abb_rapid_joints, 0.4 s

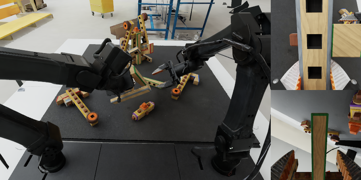R joints 12 107 67 -37 -59 76, 343 -93 153, 3 87 -50, -87 -22 -43, 63. L joints -57 65 41 -18 -25 -58, 233 42 208, 70 -36 -61, -2 -88 48, 31. Camera -218 11 557, 77 0 -64, 1 -100 1
T_ROB_R: MoveAbsJ [11.7,106.8,67.0,-36.9,-58.5,76.2], vmax, fine, tool0;
T_ROB_R: g_MoveTo 63.1;
T_ROB_L: MoveAbsJ [-57.3,65.1,41.2,-18.0,-25.1,-58.1], vmax, fine, tool0;
T_ROB_L: g_MoveTo 31.2;

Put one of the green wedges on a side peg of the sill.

T_ROB_R: g_MoveTo 63.2;
T_ROB_L: MoveAbsJ [-57.4,65.5,41.4,-16.3,-25.0,-58.4], vmax, fine, tool0;
T_ROB_L: g_MoveTo 19.4;
